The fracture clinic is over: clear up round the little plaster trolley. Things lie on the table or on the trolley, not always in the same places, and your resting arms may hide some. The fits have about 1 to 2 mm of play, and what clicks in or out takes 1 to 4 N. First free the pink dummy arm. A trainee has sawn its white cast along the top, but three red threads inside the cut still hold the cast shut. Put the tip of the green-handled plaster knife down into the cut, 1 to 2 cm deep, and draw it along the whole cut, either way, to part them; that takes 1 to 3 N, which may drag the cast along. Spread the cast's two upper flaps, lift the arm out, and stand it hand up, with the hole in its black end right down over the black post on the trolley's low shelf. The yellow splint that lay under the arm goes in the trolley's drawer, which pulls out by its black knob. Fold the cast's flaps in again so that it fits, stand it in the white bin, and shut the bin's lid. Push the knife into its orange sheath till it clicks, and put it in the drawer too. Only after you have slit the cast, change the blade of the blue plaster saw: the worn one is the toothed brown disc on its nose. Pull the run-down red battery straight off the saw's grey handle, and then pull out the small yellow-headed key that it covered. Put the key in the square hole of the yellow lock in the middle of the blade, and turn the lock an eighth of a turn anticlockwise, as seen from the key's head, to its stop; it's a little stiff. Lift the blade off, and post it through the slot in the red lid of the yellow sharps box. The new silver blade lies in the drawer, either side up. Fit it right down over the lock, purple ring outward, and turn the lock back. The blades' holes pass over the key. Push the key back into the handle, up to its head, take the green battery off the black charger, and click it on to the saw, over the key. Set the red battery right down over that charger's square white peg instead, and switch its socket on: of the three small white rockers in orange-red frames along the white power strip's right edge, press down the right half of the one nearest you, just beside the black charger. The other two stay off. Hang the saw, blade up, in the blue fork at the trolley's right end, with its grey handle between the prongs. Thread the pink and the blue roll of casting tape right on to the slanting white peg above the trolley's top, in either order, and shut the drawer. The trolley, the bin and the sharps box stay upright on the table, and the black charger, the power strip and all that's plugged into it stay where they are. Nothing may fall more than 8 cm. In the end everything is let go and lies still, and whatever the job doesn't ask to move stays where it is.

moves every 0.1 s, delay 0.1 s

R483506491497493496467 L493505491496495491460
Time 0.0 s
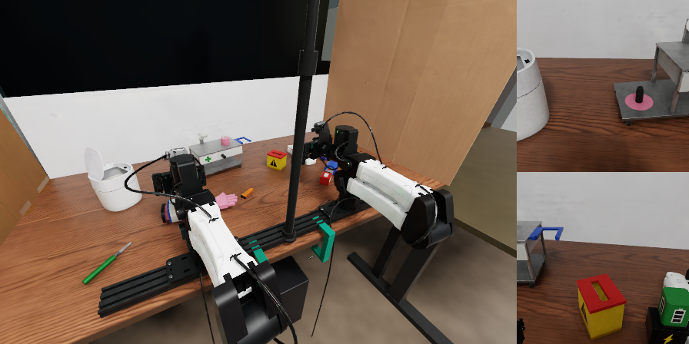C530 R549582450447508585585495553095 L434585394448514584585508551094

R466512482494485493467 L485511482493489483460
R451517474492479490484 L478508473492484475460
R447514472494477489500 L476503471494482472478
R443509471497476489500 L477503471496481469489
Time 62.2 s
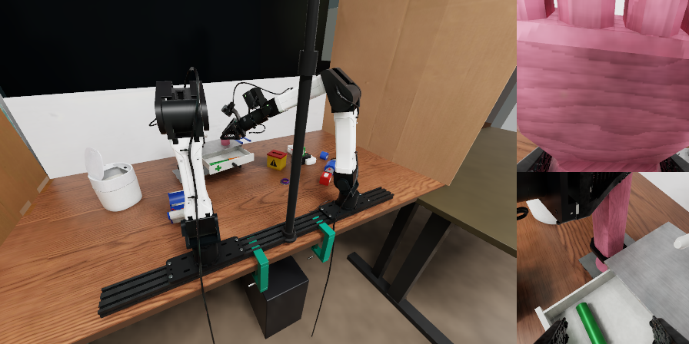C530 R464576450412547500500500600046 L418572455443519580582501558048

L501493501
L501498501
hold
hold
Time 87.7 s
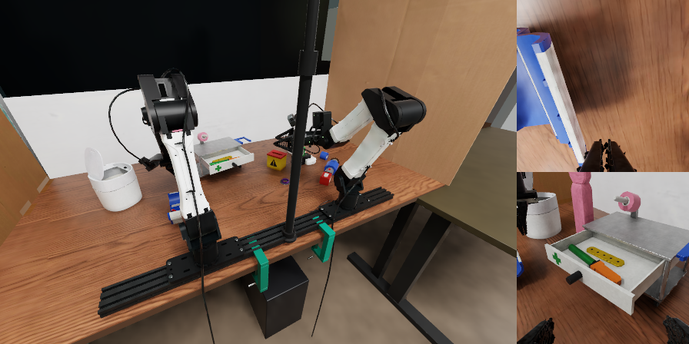C530 R518579448403515519519500598061 L427605414511599502481500598000

L501519496502487498500
L503515496501493498500
L504507494500496498500
L503502496501497498500
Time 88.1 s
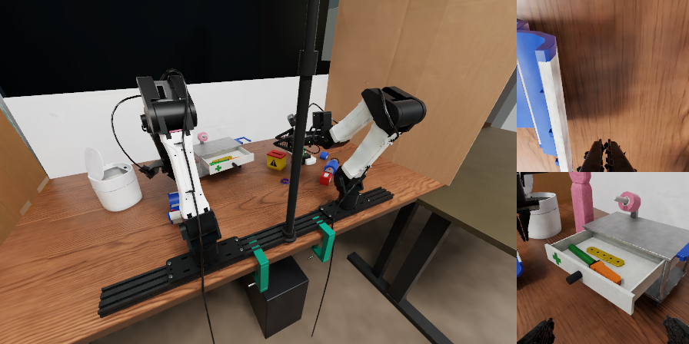C530 R518579448403515519519500598061 L427610413512599504468500595000

L502501496
L502500496
L502500497
L501499498
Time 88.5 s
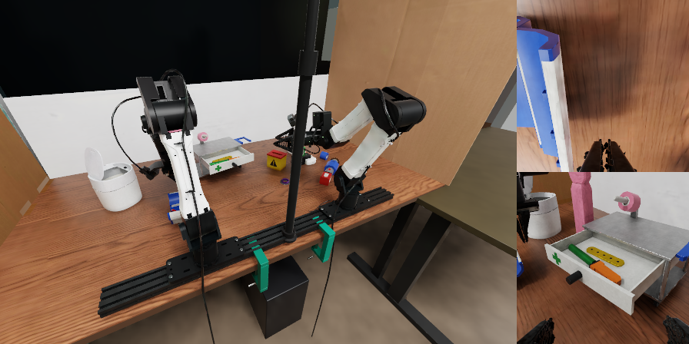C530 R518579448403515519519500598061 L427611413513599504466501594000

L500498499
L500497500
L500496500
L500496501
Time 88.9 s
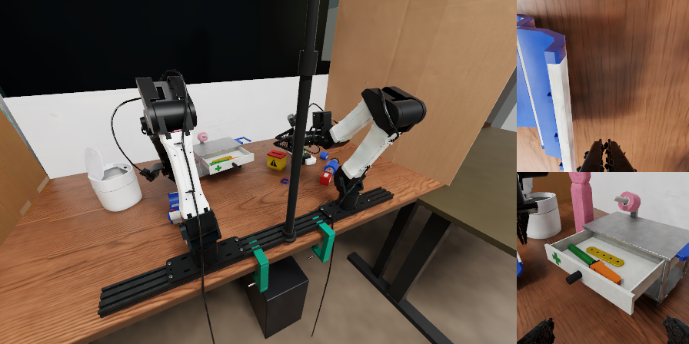C530 R518579448403515519519500598061 L428611412514599504466501594000

L499496500
hold
hold
hold
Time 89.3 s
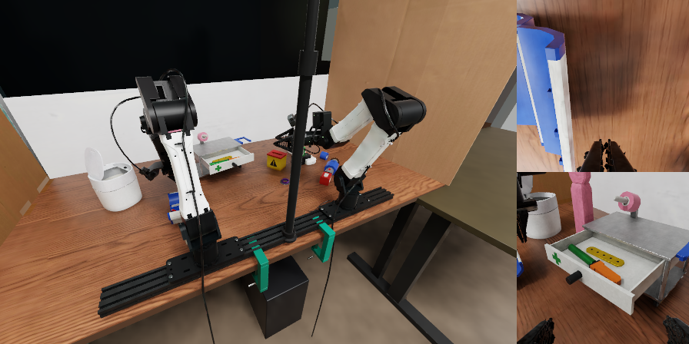C530 R518579448403515519519500598061 L428610412513599505465500594000

hold
L500509499
L500518499
L502518493
L504514487
L506509483
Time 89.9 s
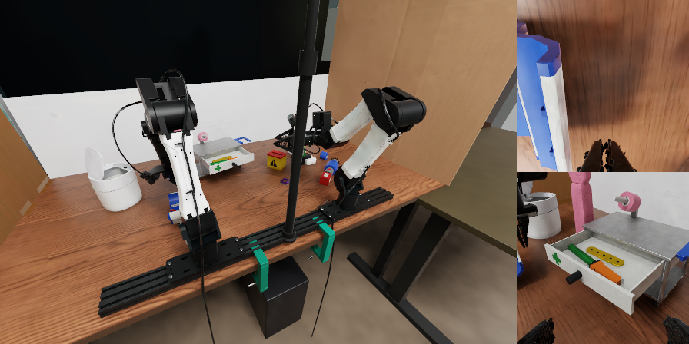C530 R518579448403515519519500598061 L428615411513599506465499594000

L506502483
L506499482
L507500480
L507503479
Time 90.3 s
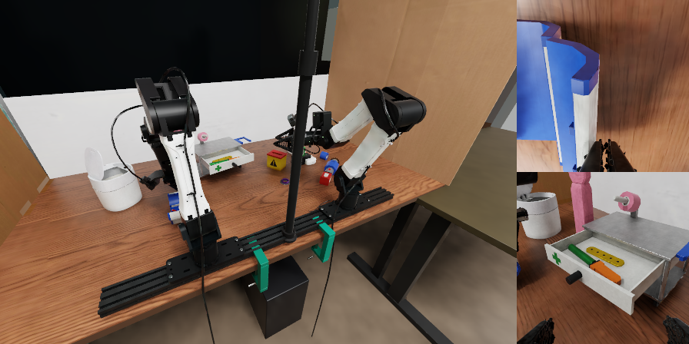C530 R518579448403515519519500598061 L430615405513599506464499593000

L507503481
L505502487498502500500
L503501493498503500500
L501489496
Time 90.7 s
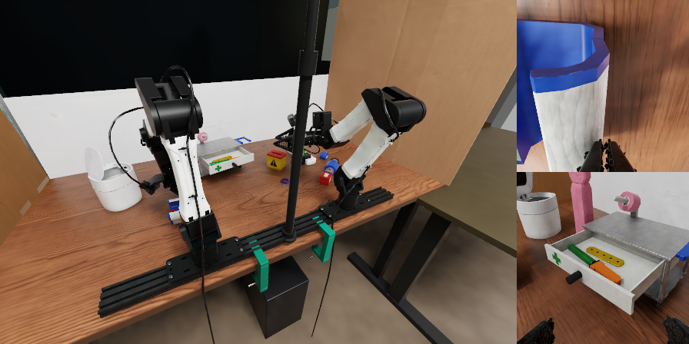C530 R518579448403515519519500598061 L432616400513599506463499593000

L501478496
L504474484
L505475475503502503500
L513485455502502502500
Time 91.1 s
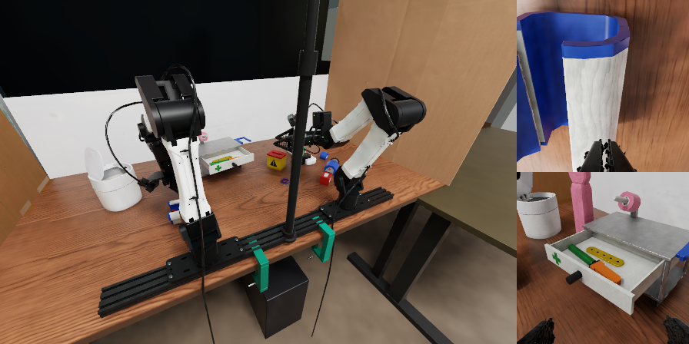C530 R518579448403515519519500598061 L434610396514599505464501593000

L522496439
L522504441498503499500
L518507450498504500500
L511520468498505500500
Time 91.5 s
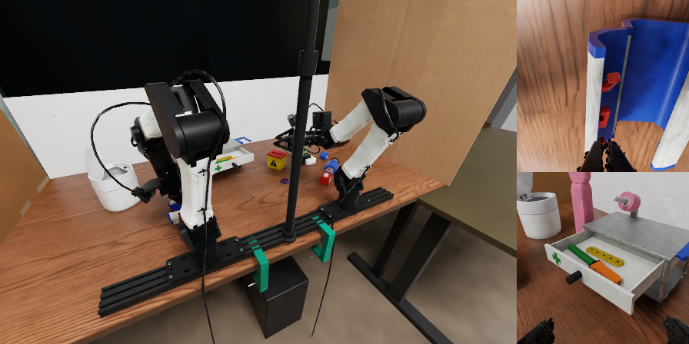C530 R518579448403515519519500598061 L440607378513599508461498592000

L507531481498506500500
L502527495497505499500
L499517503497504498500
L496509511497503499500
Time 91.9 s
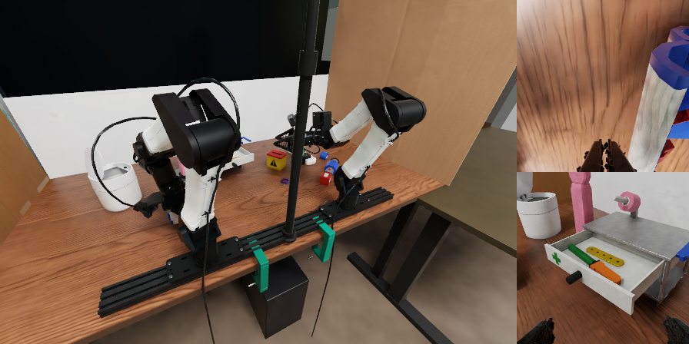C530 R518579448403515519519500598061 L443614372512599508463497593000

L496505515497503499500
L493502519498502499500
L489499524
L489498525
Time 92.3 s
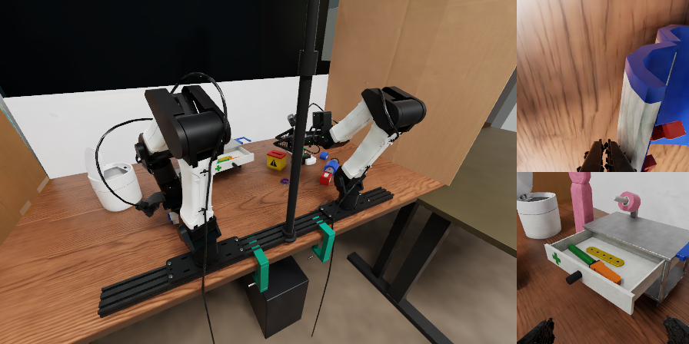C530 R518579448403515519519500598061 L442616376514599506465499594000

L490498525
L492498518
L494499512
L496488508
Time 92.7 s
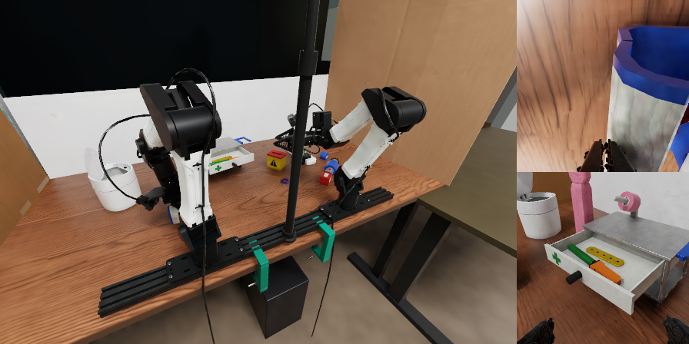C530 R518579448403515519519500598061 L440616381514599506465499594000

L496476508
L490459510500501497540
L485447511503501494540
L472461519508501486540
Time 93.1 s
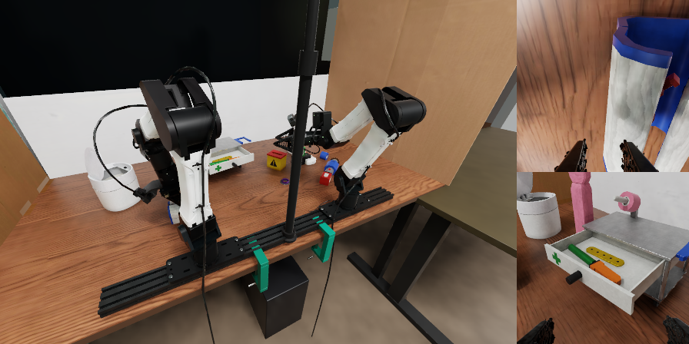C530 R518579448403515519519500598061 L439607382517599504464502593028

L463482523511503477540
L472512520510505477540
L483528517510507483527
L494531513509506491512
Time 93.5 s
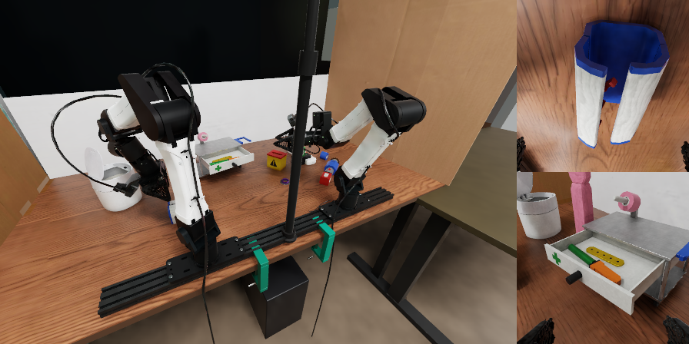C530 R518579448403515519519500598061 L428602386535593511461504592087

L498532509506505495500
L504523503502504495500
L505515500499503495500
L503509501499502496500
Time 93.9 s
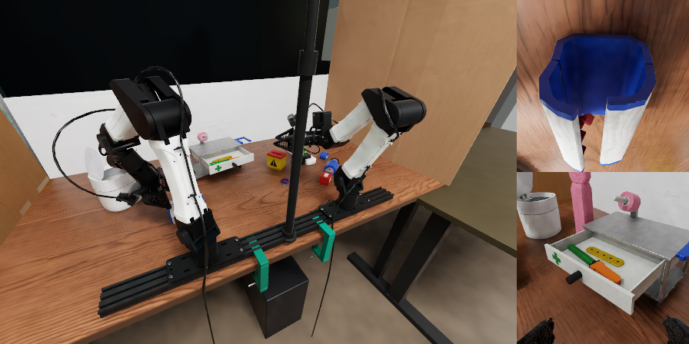C530 R518579448403515519519500598061 L427609388539591516464499593094

L503508501500502497500
L502508501500502497500
L503508500499502497500
L502506500499501497500
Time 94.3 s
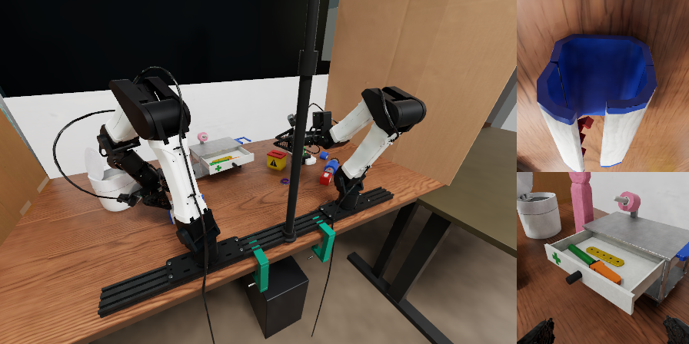C530 R518579448403515519519500598061 L427610388540590516464499593094

L502503500
hold
hold
hold
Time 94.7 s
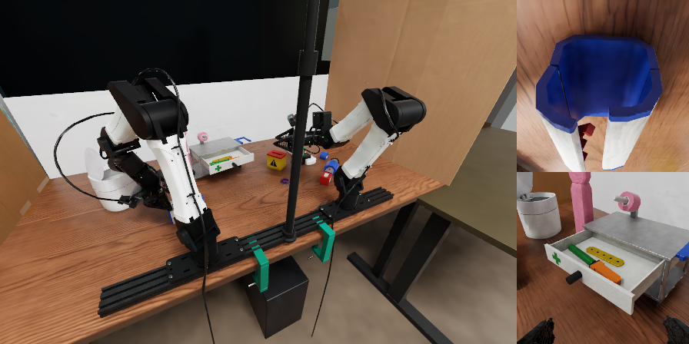C530 R518579448403515519519500598061 L427612388541590515465500594094

L500509499
L501517498
L502521497
L502521497
L501519498
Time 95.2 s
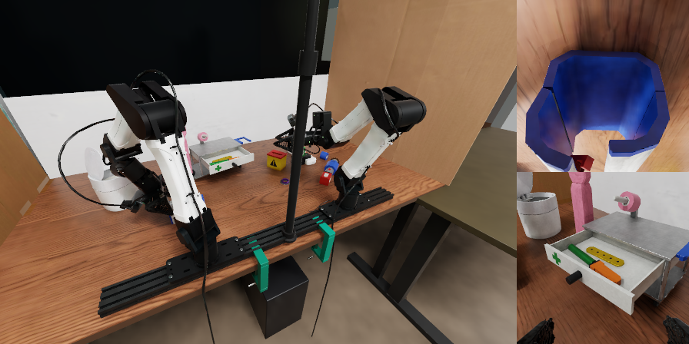C530 R518579448403515519519500598061 L427617388541590516465500594095

L501518498
L501515498
L501513498
L501508498
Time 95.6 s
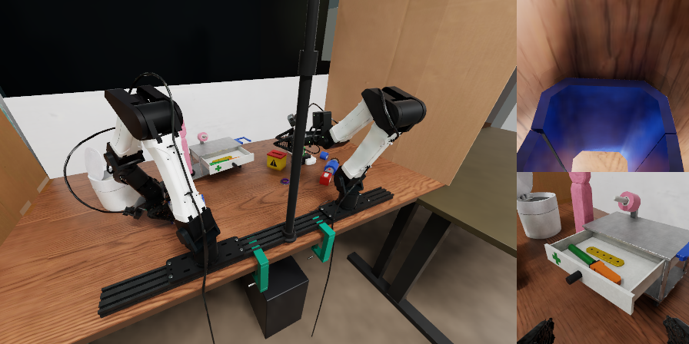C530 R518579448403515519519500598061 L427623388541590515465500594095

L501504499
L500501499
hold
hold
L500500499500499500472
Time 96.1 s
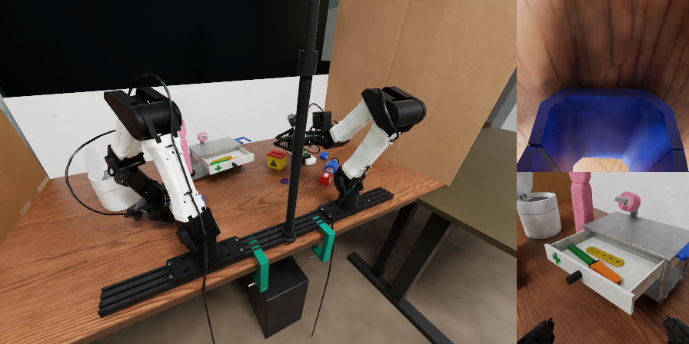C530 R518579448403515519519500598061 L428625388542590515465500594095

L500500499500499500472
L500500499500499500486
hold
hold
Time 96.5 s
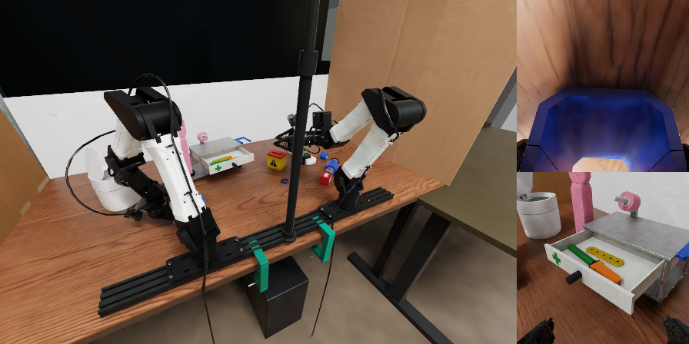C530 R518579448403515519519500598061 L428625388542590515465500594072

hold
L498481502500502503506
L496463504500505506500
L484452513503513518500
L467446527508521532500
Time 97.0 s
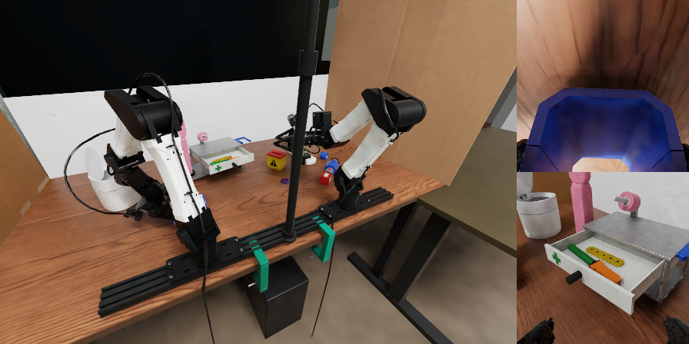C530 R518579448403515519519500598061 L429621386543590511467504594072

L461445533509526538500
L462447530506528539500
L461446528504527541500
L460443528503527543500
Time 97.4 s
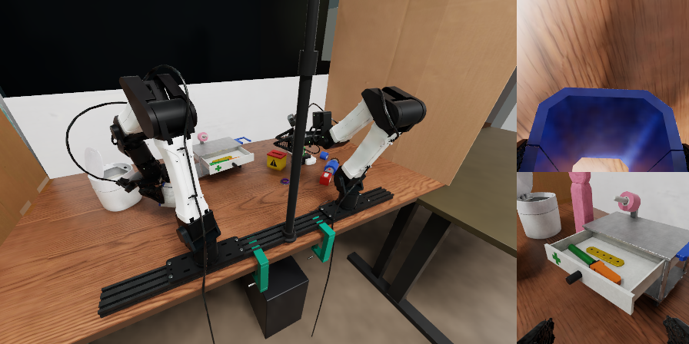C530 R518579448403515519519500598061 L420608394514598510492491599072

L459438528502525545500
L458434528502523546500
L456430528501521547500
L456426527500519548500
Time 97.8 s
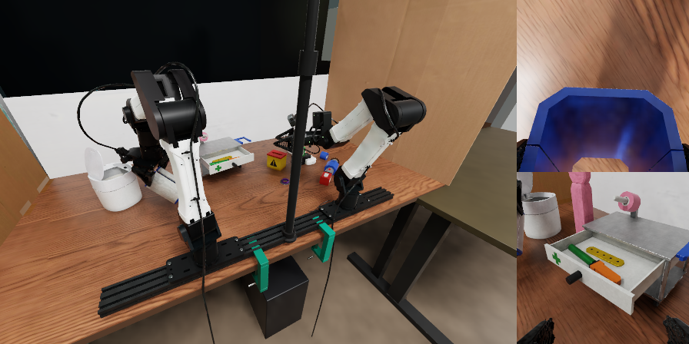C530 R518579448403515519519500598061 L410596404478596515522490597072

L455420528499516550500
L456415527499513551500
L455409526499508552500
L456405524499504552500
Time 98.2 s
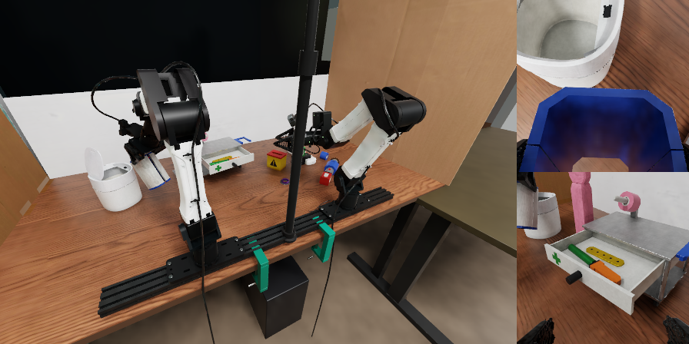C530 R518579448403515519519500598061 L397582415442578524542503591072

L463412517498500545500
L471424510497498538500
L483445502496496525500
L491462499496496515500
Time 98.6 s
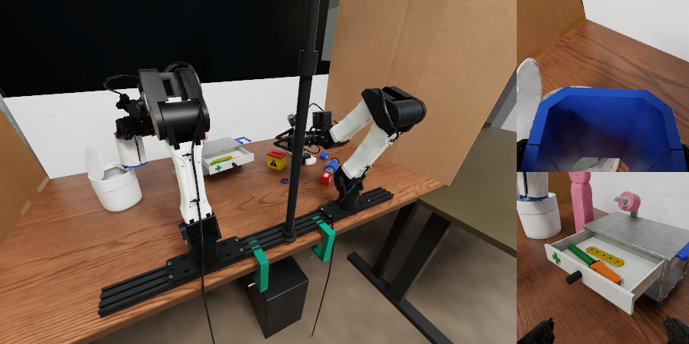C530 R518579448403515519519500598061 L385563423417548529542519589072

L486476499498497509500
L477479503501497508500
L472480506502498508500
L468480506503498507500
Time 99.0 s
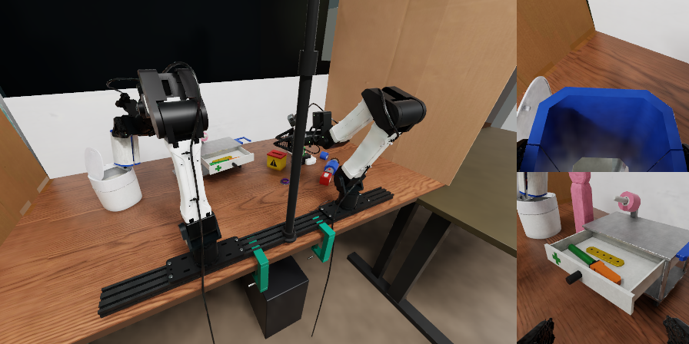C530 R518579448403515519519500598061 L381565424414545526540526588072

L473481506504499507500
L477483505505499507500
L481487504505500506500
L481492502504500506500
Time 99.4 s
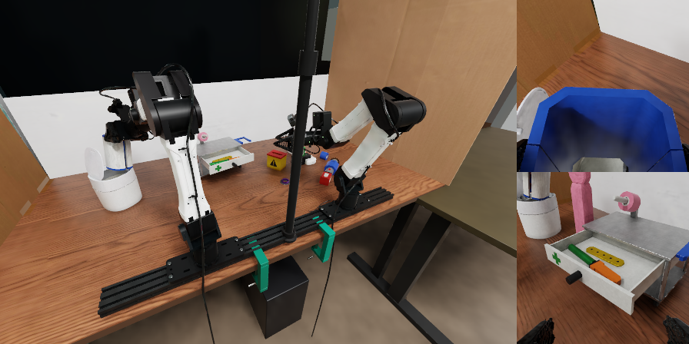C530 R518579448403515519519500598061 L373568424414544525539526588072

L487492501502500505500
L494491500500499504500
L498486501501499504500
L498482501502499504500
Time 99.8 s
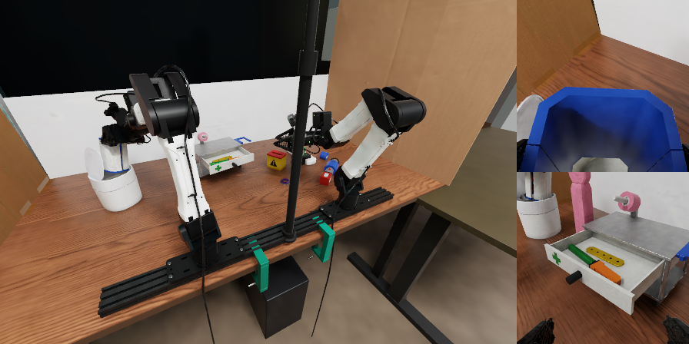C530 R518579448403515519519500598061 L370571424413543525539526589072

L498482501502499504500
L498482501502499504500
L498482501502499504500
L498483501502499504500
L498483501503499504500
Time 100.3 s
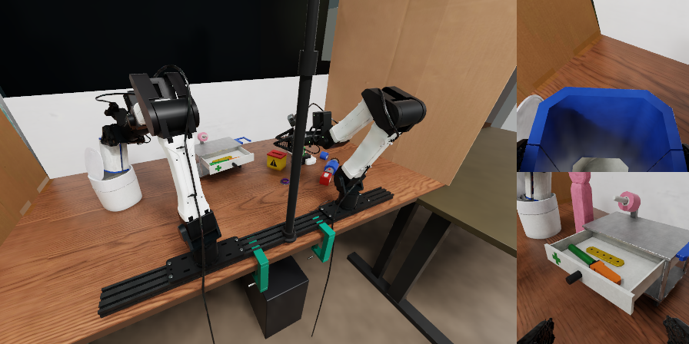C530 R518579448403515519519500598061 L370571424413543525539526588072

L498483501503499504500
L499486501502499503500
L500490501
L501493500
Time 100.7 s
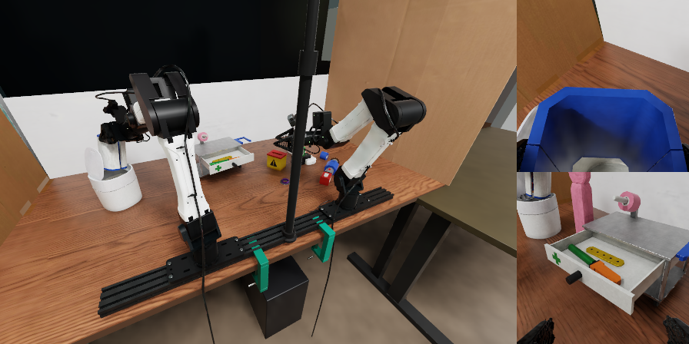C530 R518579448403515519519500598061 L369568424412540525537526589072

L501496500
L501496500
L501497500
L501497500
L501497500
L500497499
L500497499
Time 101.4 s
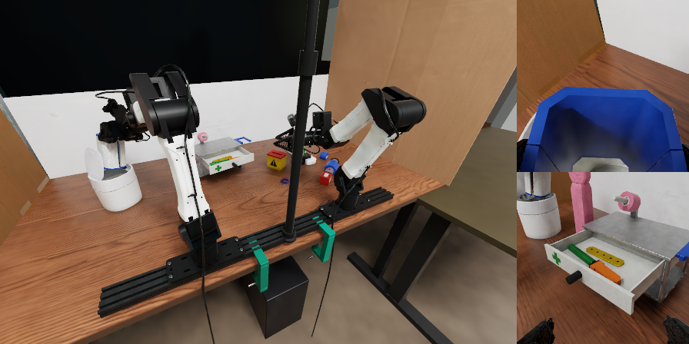C530 R518579448403515519519500598062 L369567424411539524536526589072

L501498500
hold
hold
hold
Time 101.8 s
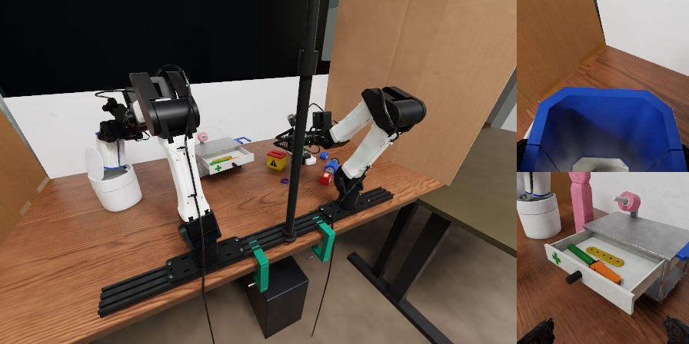C530 R518579448403515519519500598062 L369566424411539525536526590072

hold
L499503499
L498506497
L498507497500500499500
L500512496
L499515494498499497500
L499516494498499497500
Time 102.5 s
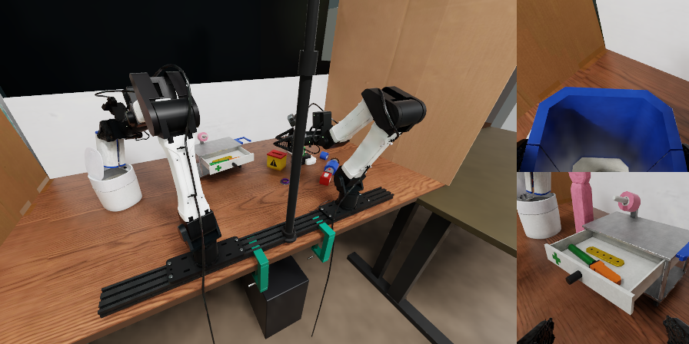C530 R518579448403515519519500598062 L369565424411537525536525590072

L499519493498499497500
L498522493498499497500
L498524492498499497500
L498528492497499496500
L499530491496500496500
L499530492496500496500
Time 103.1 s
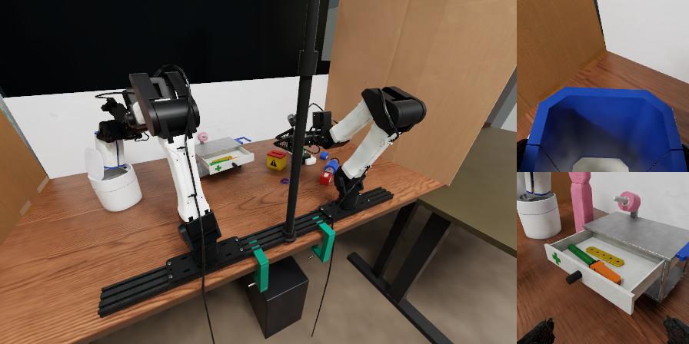C530 R518579448403515519519500598062 L368566424410536525535524590072

L499531492496500496500
L499531493496500496500
L499531493496500496500
L499533493496500495500
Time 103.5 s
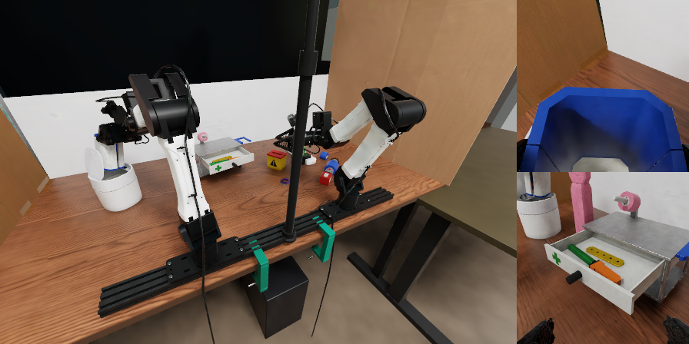C530 R518579448403515519519500598062 L368568423410535525534524591072

L498534493495500495500
L498534494495501495500
L498536494495501495500
L499539494495501494500
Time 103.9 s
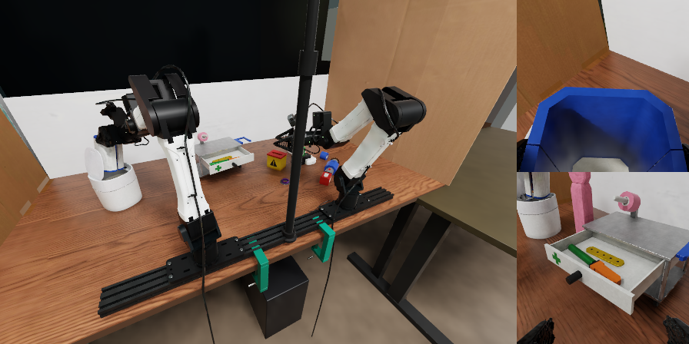C530 R518579448403515519519500598062 L367569422409534525534523591072

L499540494494501494500
L500538496494501494500
L499536496495501494500
L500535497494501494500
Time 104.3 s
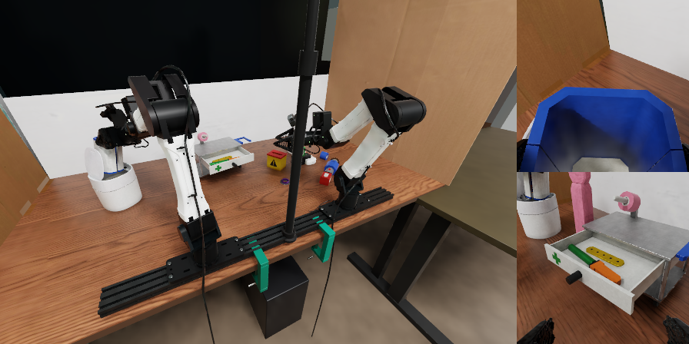C530 R518579448403515519519500598062 L367570422409534525534523591072

L500536497494501494500
L500535497494501494500
L500536497494501494500
L499531497495501494500
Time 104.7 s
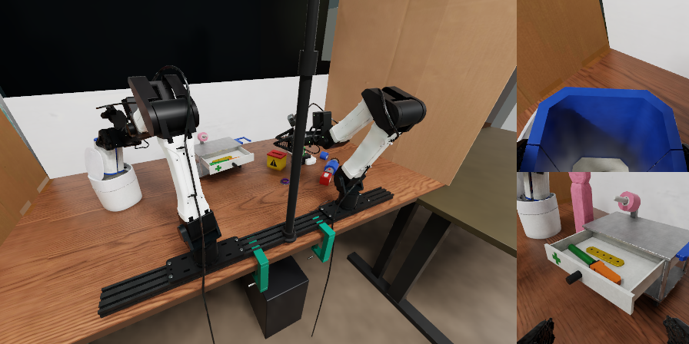C530 R518579448403515519519500598062 L367572421410535525534524591072

L500520498497501496500
L500507499
hold
hold
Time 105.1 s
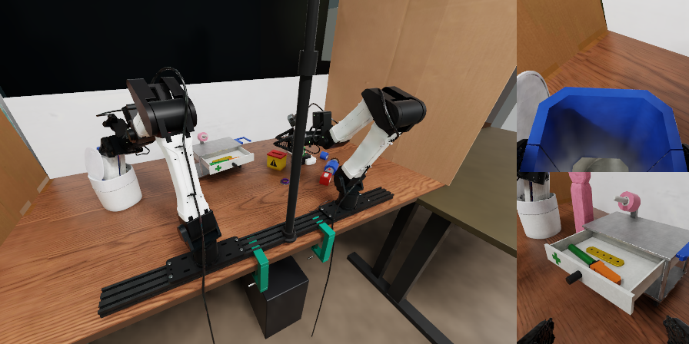C530 R518579448403515519519500598062 L367579421412540524536526590072

hold
L498508495506491498500
L496516492511483496500
L493524487516476494500
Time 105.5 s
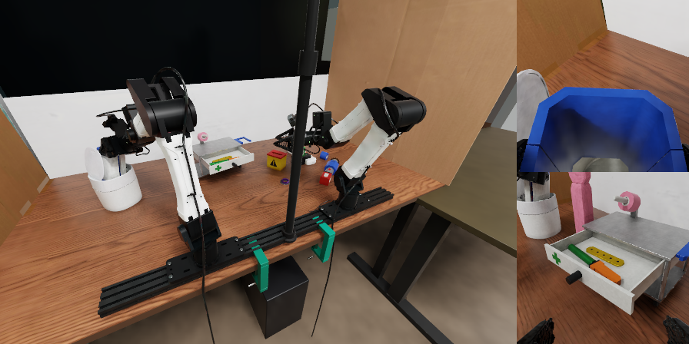C530 R518579448403515519519500598062 L367580420411541523534523591072

L492525485519472494500
L491518489520474495500
L489510494520477496500
L489506500519481496500
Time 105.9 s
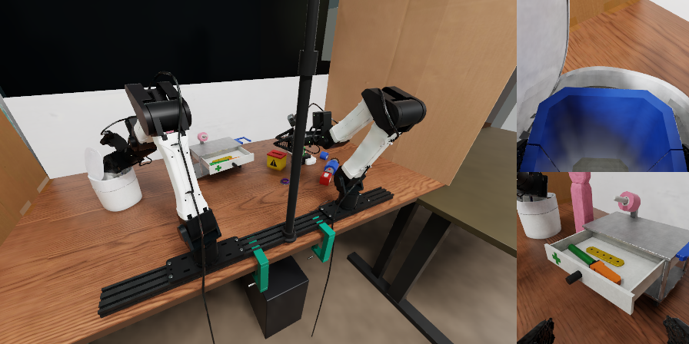C530 R518579448403515519519500598062 L366593415413549507514511598072

L489508501518483496500
L491502500514487498500
L493499500509491500500
L495498500506494501500
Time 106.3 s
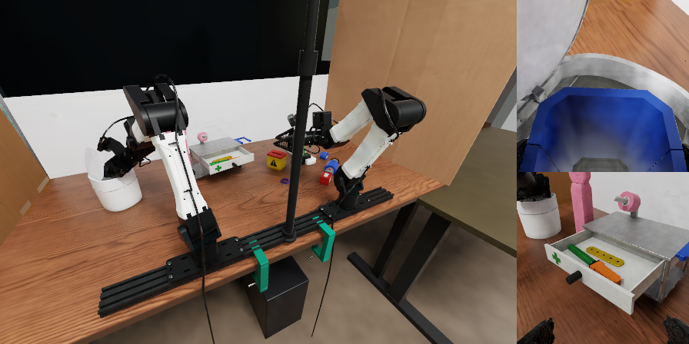C530 R518579448403515519519500598062 L364596415415553503502498600072

L496499500504495501500
L496500500503496500500
L497500500502496500500
L497500500502497500500
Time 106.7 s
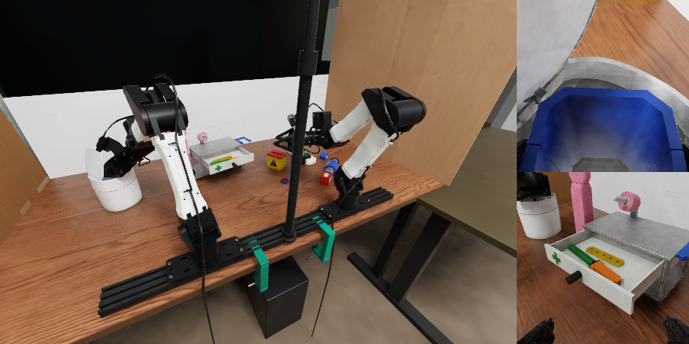C530 R518579448403515519519500598062 L363596415415553502499495600072

L498500500
hold
hold
hold
